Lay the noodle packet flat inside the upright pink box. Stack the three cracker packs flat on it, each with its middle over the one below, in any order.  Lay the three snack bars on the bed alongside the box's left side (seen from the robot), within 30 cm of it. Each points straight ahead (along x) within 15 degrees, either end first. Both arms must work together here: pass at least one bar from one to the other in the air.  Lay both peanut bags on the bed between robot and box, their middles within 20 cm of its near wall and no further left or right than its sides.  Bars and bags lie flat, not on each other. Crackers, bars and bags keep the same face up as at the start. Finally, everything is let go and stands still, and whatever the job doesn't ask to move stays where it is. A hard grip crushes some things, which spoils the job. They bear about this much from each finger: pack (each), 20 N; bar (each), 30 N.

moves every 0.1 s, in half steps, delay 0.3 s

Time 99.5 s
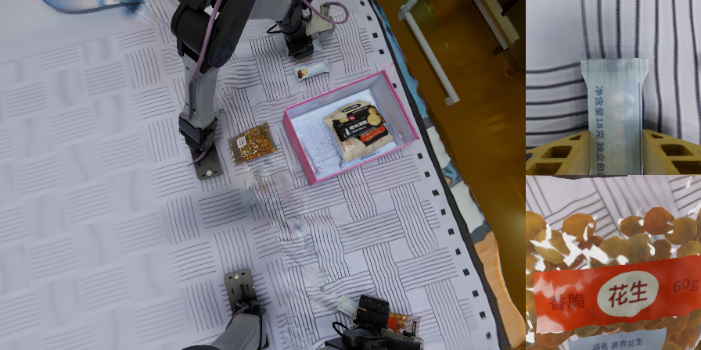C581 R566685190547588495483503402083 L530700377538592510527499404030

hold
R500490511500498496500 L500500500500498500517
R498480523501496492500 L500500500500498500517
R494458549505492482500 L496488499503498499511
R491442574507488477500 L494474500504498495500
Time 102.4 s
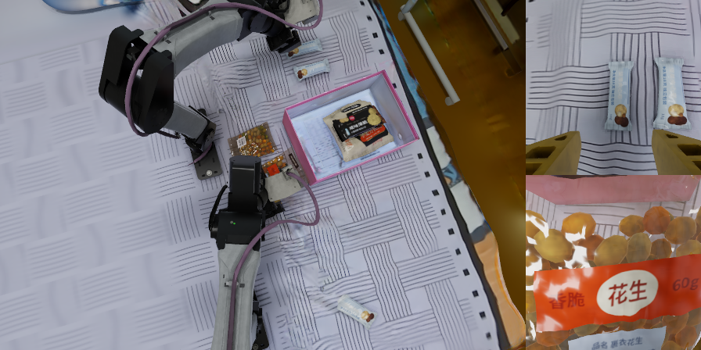C581 R501677274524588541545527415083 L519668369554577534533518407046

R504562501475506492500
R503552503478504491500
R503538503484502492500
R503530503486502492500
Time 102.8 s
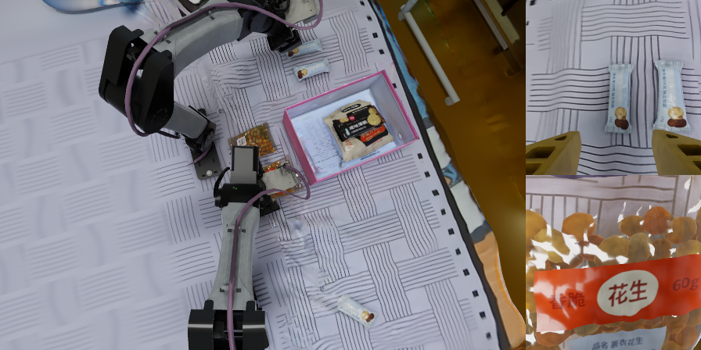C581 R500693274524595520540509409083 L519668369555577534533518407046

R504516501490502492500
R504508501493502491500
R504504500495502492500
R503502499495502492500
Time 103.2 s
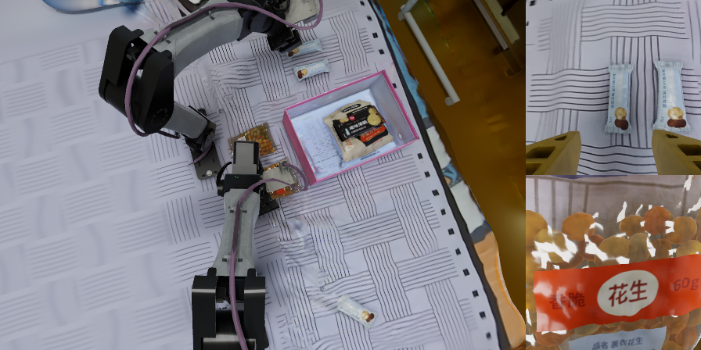C581 R500700274524596513540502408083 L520668369555577534533518407046

R503504499495502492500
R503504499495502492500
R503504499494500493500
R503502497495500496500
R504500495
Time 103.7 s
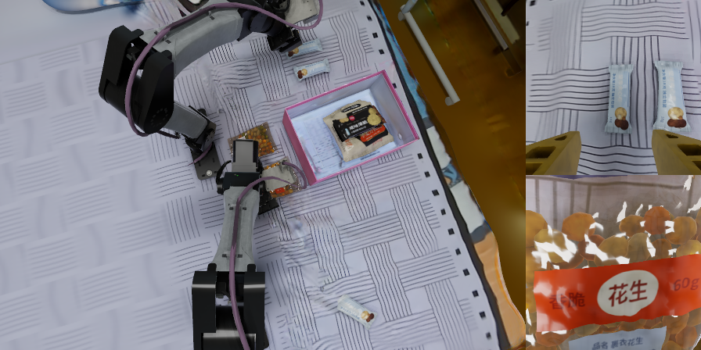C581 R500700275525596512539501408083 L519668369555577534533518407046

R502500494
R500500494
hold
hold
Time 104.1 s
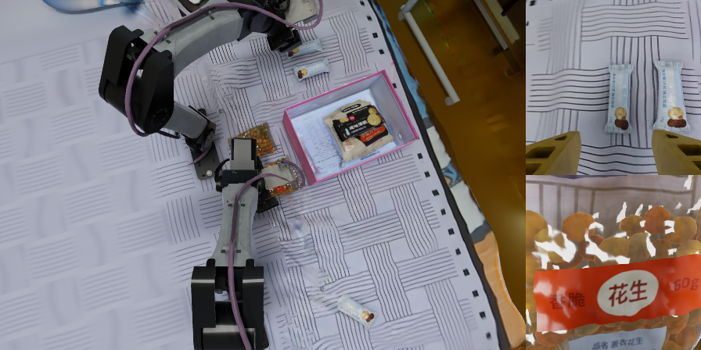C581 R500700275528595511539500408083 L519668369555577534533518407046

hold
hold
hold
R499500502500500500514
